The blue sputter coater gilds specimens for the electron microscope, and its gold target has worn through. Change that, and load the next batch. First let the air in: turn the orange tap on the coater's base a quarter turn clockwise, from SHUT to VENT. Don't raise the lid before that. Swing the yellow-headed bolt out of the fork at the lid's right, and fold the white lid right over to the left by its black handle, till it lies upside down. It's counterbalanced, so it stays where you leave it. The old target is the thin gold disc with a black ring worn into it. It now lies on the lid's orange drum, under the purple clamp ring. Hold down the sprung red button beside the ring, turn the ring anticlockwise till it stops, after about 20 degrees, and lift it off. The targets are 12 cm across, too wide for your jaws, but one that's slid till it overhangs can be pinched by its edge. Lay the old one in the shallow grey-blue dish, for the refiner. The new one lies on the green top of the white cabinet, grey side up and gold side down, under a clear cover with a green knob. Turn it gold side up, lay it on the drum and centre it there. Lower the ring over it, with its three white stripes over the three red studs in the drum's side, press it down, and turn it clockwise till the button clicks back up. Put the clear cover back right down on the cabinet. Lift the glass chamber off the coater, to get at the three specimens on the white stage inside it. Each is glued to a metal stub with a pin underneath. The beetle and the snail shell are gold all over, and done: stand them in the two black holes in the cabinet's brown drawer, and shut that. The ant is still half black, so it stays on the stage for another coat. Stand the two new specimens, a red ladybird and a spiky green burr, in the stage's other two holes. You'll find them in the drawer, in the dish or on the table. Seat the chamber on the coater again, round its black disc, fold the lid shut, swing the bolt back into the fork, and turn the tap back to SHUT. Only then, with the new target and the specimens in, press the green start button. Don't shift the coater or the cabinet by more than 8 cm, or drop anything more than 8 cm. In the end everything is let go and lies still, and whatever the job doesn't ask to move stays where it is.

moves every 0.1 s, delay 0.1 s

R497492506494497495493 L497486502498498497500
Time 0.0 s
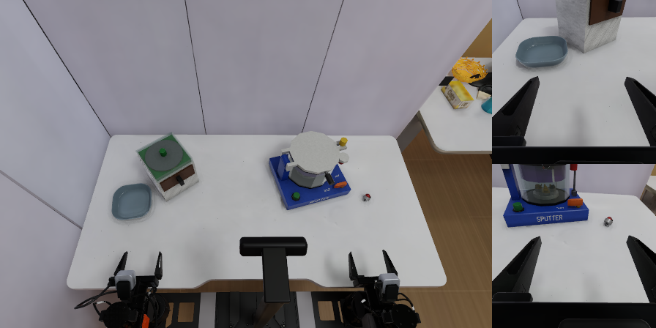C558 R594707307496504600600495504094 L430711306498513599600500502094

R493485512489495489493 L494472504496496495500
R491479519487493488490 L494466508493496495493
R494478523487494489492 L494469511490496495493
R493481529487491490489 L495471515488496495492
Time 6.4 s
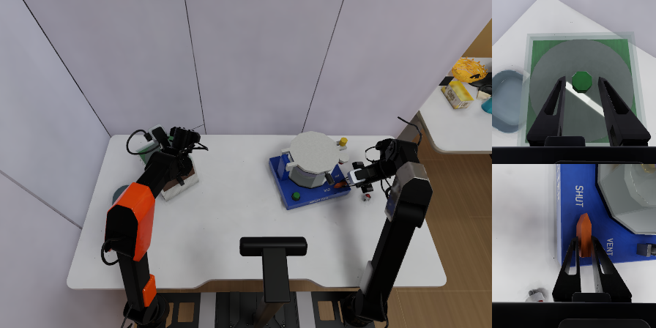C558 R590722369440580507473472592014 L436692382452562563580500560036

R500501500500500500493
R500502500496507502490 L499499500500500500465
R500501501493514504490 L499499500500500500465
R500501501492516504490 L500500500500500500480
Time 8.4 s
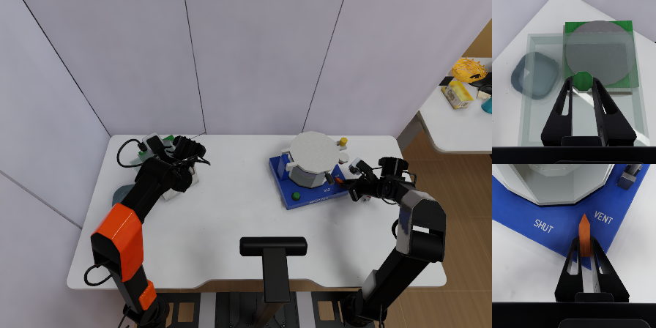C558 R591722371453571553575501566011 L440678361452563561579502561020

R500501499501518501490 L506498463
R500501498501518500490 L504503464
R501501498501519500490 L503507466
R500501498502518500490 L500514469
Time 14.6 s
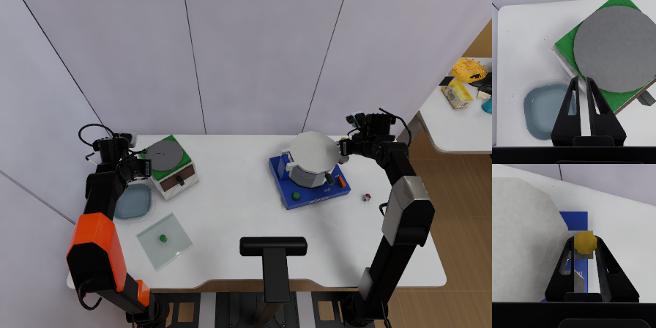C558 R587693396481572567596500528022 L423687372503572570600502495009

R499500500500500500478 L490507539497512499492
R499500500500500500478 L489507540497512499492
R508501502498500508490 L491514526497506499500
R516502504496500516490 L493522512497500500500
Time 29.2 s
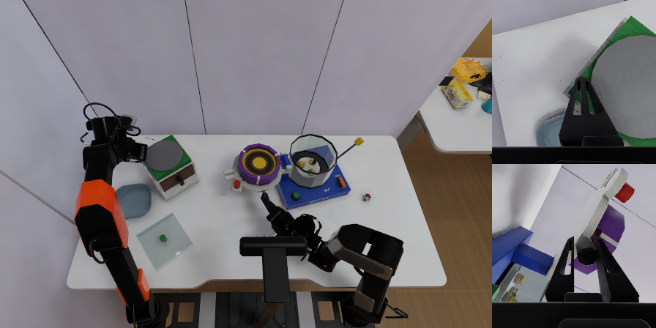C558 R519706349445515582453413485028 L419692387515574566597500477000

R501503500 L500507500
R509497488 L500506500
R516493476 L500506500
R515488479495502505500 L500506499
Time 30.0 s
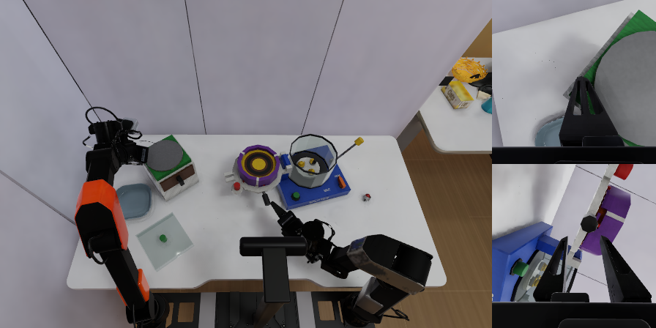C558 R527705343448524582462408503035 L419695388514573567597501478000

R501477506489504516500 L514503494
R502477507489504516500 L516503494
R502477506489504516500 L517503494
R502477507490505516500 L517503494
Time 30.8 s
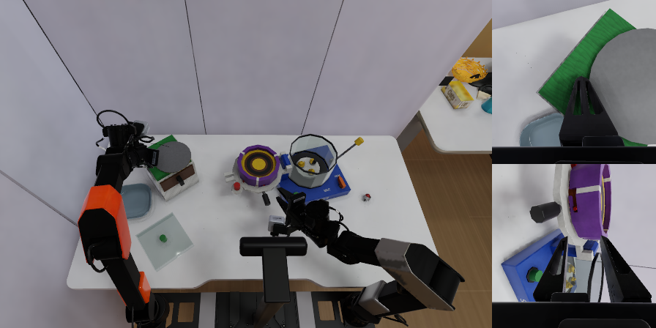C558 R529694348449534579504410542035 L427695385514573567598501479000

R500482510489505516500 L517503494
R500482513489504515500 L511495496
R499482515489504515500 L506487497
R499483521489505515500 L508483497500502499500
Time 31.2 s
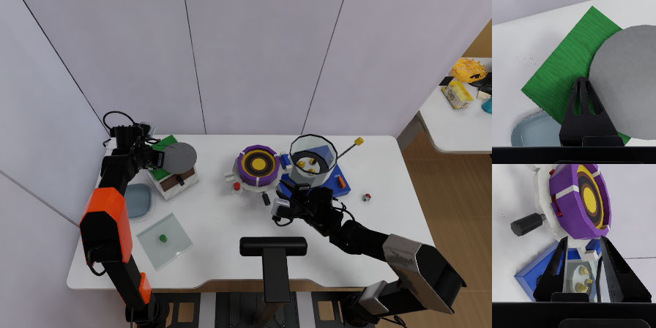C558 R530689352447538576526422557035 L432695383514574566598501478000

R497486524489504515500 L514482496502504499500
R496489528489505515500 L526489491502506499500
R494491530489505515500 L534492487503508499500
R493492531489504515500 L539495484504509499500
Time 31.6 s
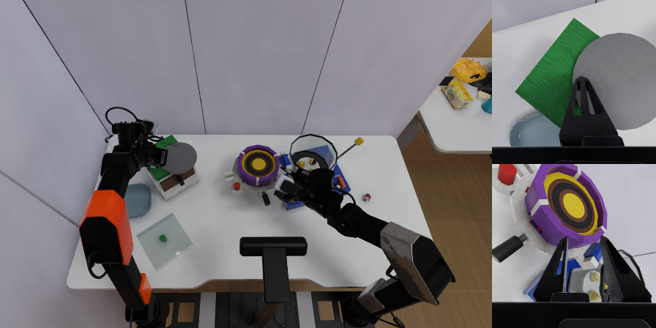C558 R529686362445541573546442568035 L438690382518573566596500473000

R494493531488504515500 L538495484504508499500
R494492531488504514495 L538496484503508499500
R494492531489505514495 L538496484503509499500
R493491531489505515500 L538498484500508500500
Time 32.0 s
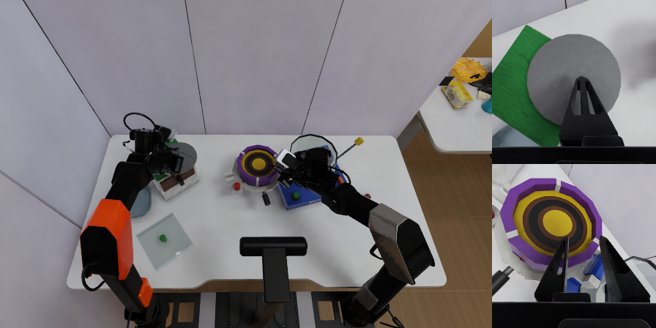C558 R526686373441544568560467573033 L452689377526570567593501463000

R493492530489504515500 L538499484497507501500
R494492531489504515500 L539501484496508502500
R494492531489504515500 L539502485496508502500
R496499519495502508500 L539505485495507502500
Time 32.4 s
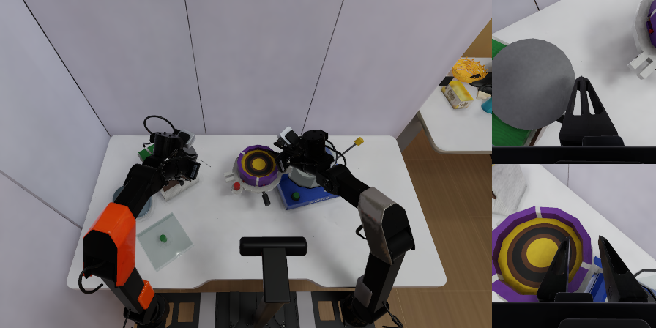C558 R524685385437544564570495571031 L466688371531572562589501455000

R497507507 L539505486495507502500
R497505499 L539505486495507502500
R498499498 L539506486496507503500
R498495499 L538506486496507503500
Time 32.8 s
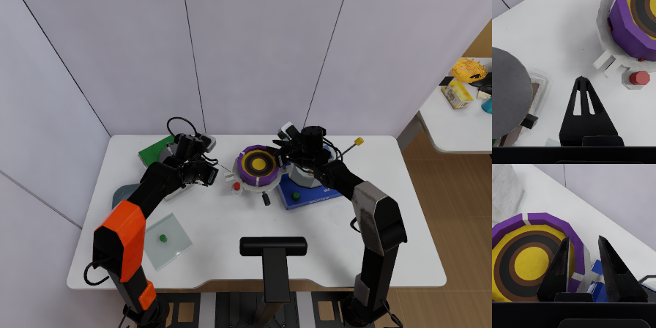C558 R524689389437545564572501570031 L479689366533576556586500449000

R497494499 L535506486495507502500
R497494499 L525505490496505502500
R497494499 L520505493497504502500
R498495499 L518504494498503501500
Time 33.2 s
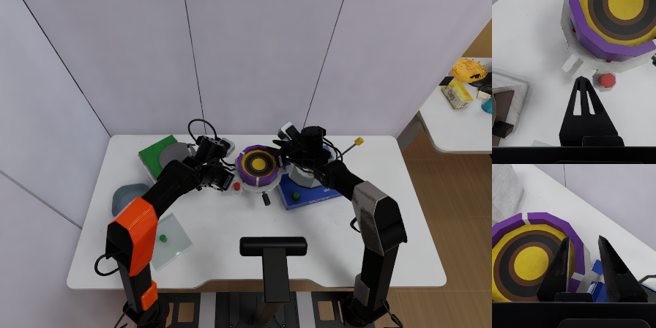C558 R524689389437545564571501570031 L490690362535580550582500443000

R498496499 L517504494498503501500
R499498500 L514504494498503501500
L511503496498502501500
L509503496
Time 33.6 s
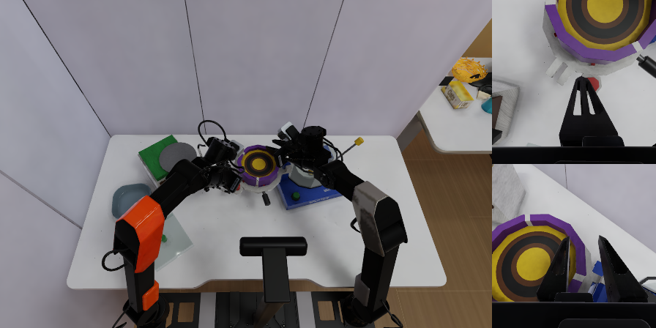C558 R524688389436544564571501570031 L496691360536581547580499440000

L506506498
L503509498
L501509499
L500507499
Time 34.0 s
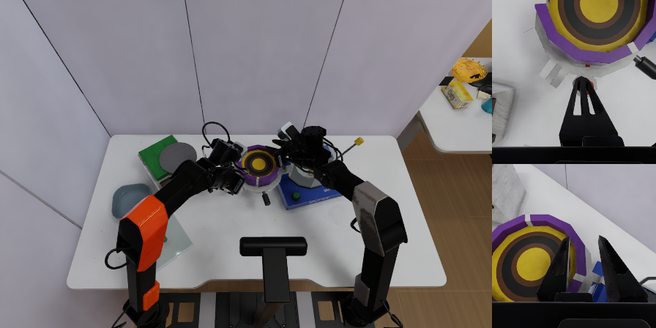C558 R524688389436544564571501571031 L498693360536582546580499439000

L500503499
hold
hold
hold
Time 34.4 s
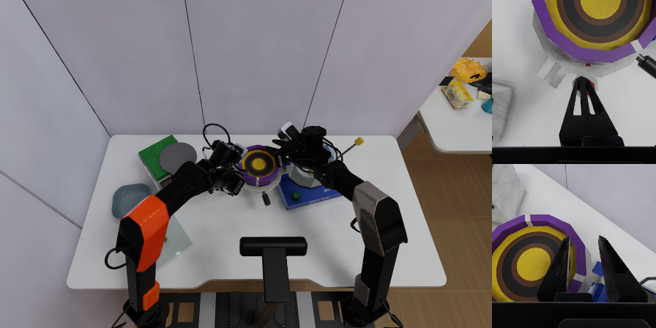C558 R524688389436544564571501571031 L498694360535582545580499439000

hold
R500505497500499500500 L500504495
R501510494500498500500 L500508492
R501511495 L500506493
R501509498499499500494 L500505494
R501506499500499500494 L500505495
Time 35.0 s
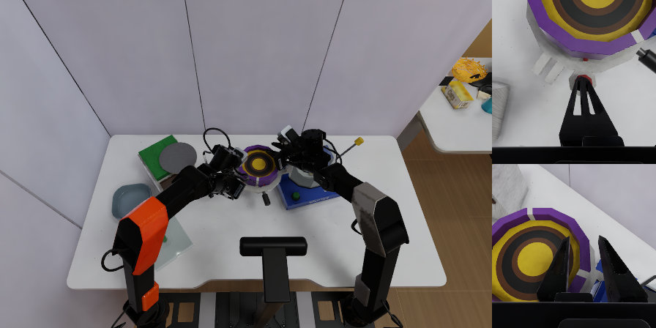C558 R523690387435543562569501572030 L498697358535582545580499439000

R501506499 L499505495
R501507500 L500504498
R501508500 L500505500
R501507500 L500505499
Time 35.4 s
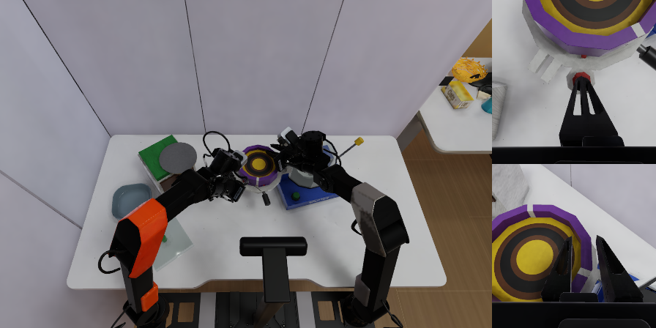C558 R523692387434543562569500573026 L498698357536581546579499439000

R501504500 L500506499
L500508499
R501501500500501500473 L500506499
R501501500500501500473 L499504499
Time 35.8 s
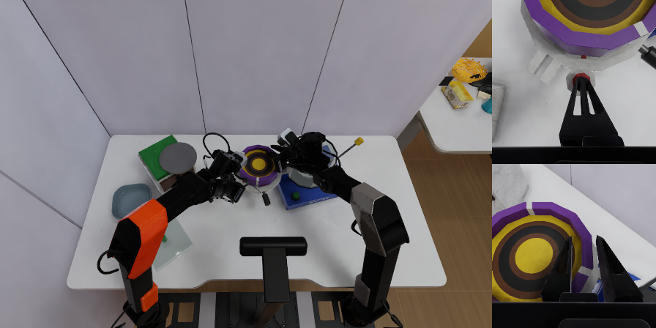C558 R523692387434543562569500573019 L498699357536581547580499439000

R501502499499500500487 L499504499
R501502500499500500489 L499504499
R500501500500500500489 L499504499
R500500500500500500489 L499504499
L499504499
L499504499
L499503499
L499503499
L499503499
L499503499
L500503499
L500503499
R497500501500494500490 L499503499
R495500503500489500490 L499503499
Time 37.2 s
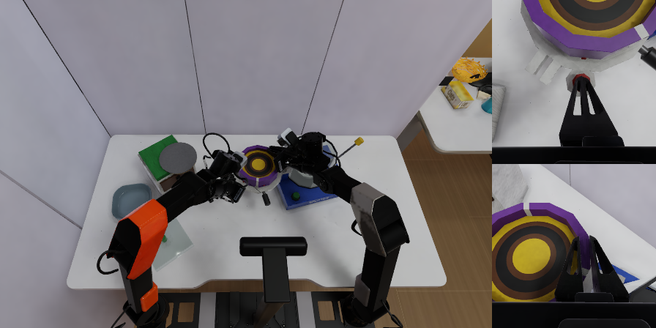C558 R523692387433542562568500573011 L498699357537580547580499439000

R493502503499486500490 L500503499
R494501504499486500490 L500503499
R496501502499492500490 L499503499
R496501502499492499490 L499502499
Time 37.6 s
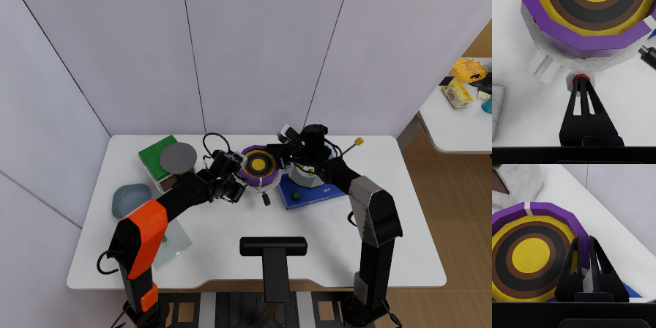C558 R521692388424542549554500584011 L498699357537580547580499439000

R494501503500489499490 L500503499
R495502502499492500490 L500503499
R496501502499492500490 L499503499
R494501502500489500490 L499503499
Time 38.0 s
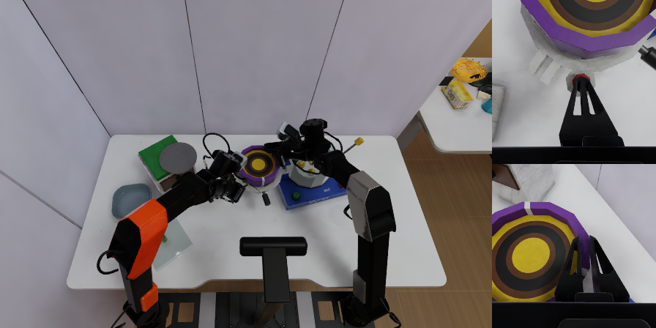C558 R519692389418542539544500590011 L498699357537580547580499439000

R495502501499492500490 L500503499
R499501501 L500503499
L499502499
L499503499
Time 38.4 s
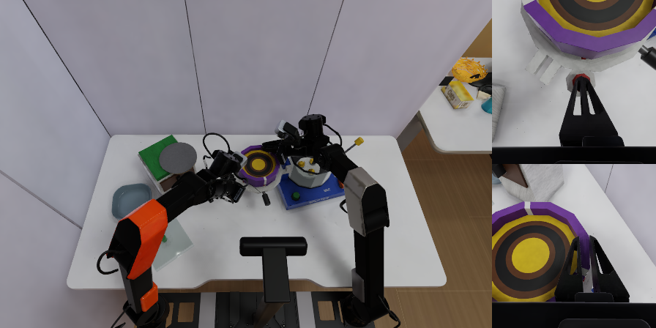C558 R518692389415543532536500593011 L498699357537580547580499439000

L499503499
L500503499
L500503499
L500503499
L499503499
R500501500500500500514 L499503499
R500501500500500500507 L500503499
L500502499
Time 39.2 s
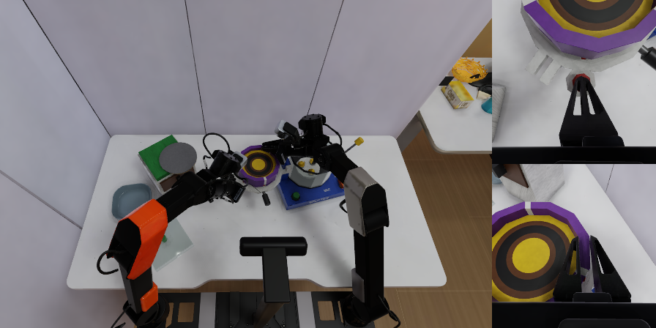C558 R518692389415543532536501593016 L498699357537580547580499439000

L499503499
L499503499
L499503499
R500501501 L500502499
R500504500 L500502499
R500504500 L499503499
R500502500 L499503499
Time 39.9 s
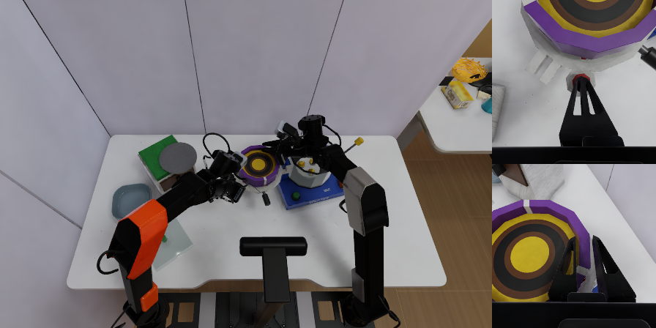C558 R518694389415543532535501593018 L498699357537580547580499439000

R500500500500500500481 L499503499
R500500500500500500481 L500503499
R500499500501499500488 L500502499
R500499500501499500489 L499502499
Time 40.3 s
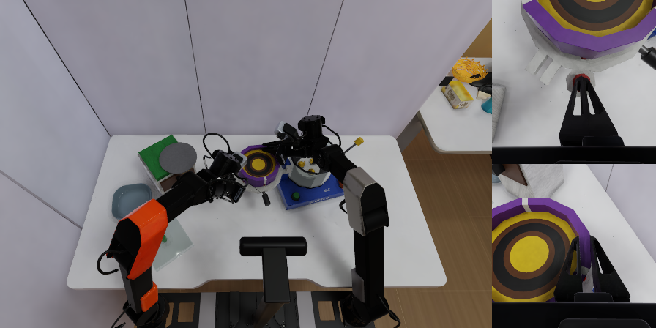C558 R518694389415543532536501593012 L498699357537580547580499439000

R499500500501499500489 L499503499
L500503499
L500503499
L499502499
L500502499
L500503499
L499503499
L499502499
L500503499
R500497500 L500503499
R500493500 L499503499
R500489500 L499503499
R500485500 L500503499
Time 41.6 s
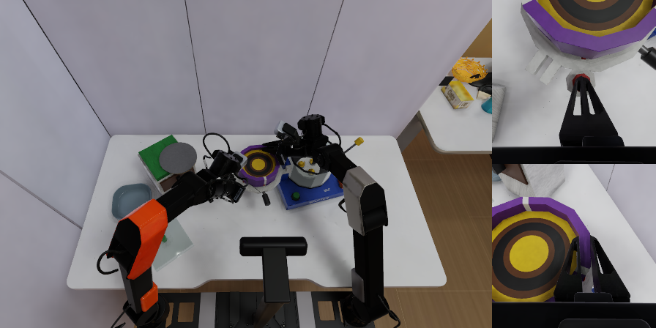C558 R518694389416544531535501594012 L498699357537580547580499439000

R501481500 L500502499
R501475500 L500503499
R501467499502501502490 L500488499
R501464499502501502490 L500474499
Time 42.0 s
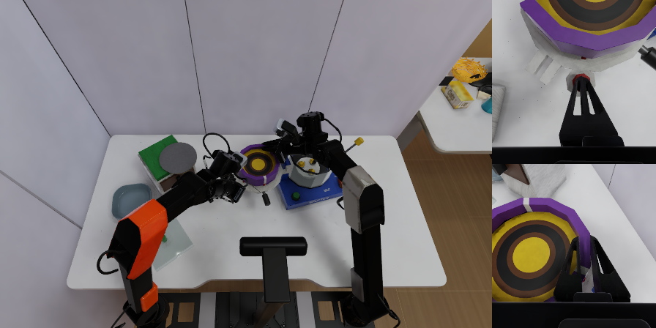C558 R517691389416545529534502594012 L498699356536581546579499439000

R503461498502502502490 L504471501505503502514
R504462498502502501490 L507473503512505503506
R512473487 L507481500515506505500
R520483477 L506484500518507505500
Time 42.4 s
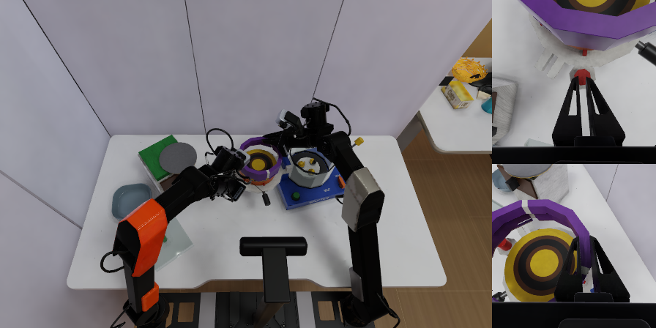C558 R518680388415544529533501594011 L497695356530582548577509437006

R526491470 L506484499519508505500
R526494469499503501490 L505483498518508505505
R525497470499503500490 L505483497518508505505
R524499470 L505484497519508505505
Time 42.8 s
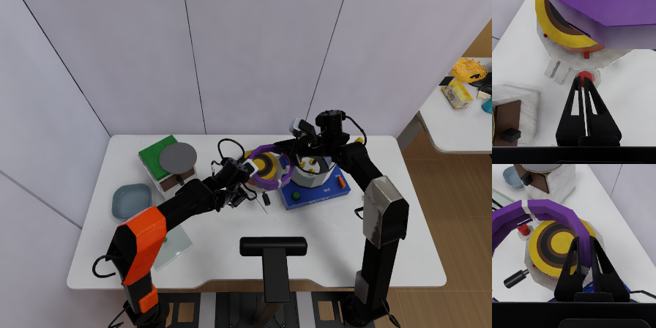C558 R526677377415543530533501594011 L498694356524575562566533433005

R524500470 L505484497519508505505
R524502470 L505484497518508505500
R524505470 L505484497518507505500
R523507471 L505485497518507505500
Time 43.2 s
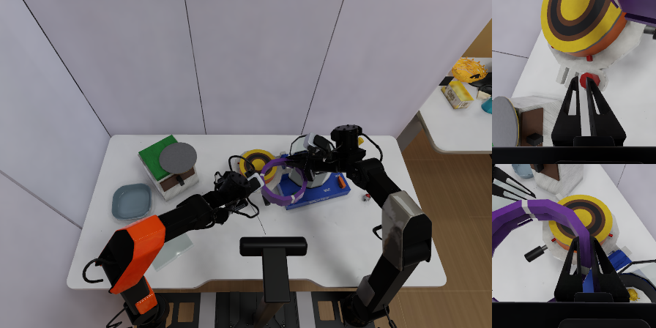C558 R535679365415543530533501594011 L499693355522563574552557436009

R521511472 L505485497518508505500
R519514472 L504485497518508504500
R515520474 L504484496517507504506
R512524476 L504485496517507505506
